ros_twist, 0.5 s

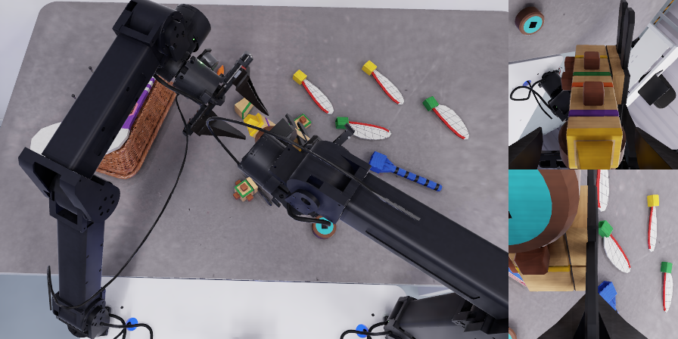R 274 -115 229, 65 -22 -72, 46 -64 61, 5. L 314 -2 263, -34 -78 -52, 47 -63 63, 57. Camera -12 -14 824, 39 1 -92, 3 -100 0

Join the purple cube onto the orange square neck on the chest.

right_twist: {linear: {x: 0.000, y: 0.000, z: 0.000}, angular: {x: 0.00, y: 0.00, z: 0.00}}
right_gripper: {position: 0.000}
left_twist: {linear: {x: -0.002, y: -0.002, z: -0.002}, angular: {x: 0.00, y: -0.01, z: 0.00}}
left_gripper: {position: 0.057}
